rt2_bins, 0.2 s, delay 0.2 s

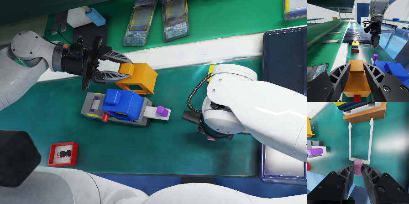R 244 -56 37, 3 42 -91, -10 -90 -42, 19. L 383 164 119, -4 -90 -44, -100 4 0, 30. Camera 19 -339 817, 32 48 -82, 17 -88 -45

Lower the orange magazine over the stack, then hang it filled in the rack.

0 128 128 128 128 128 128 255 128 128 138 128 128 128 255
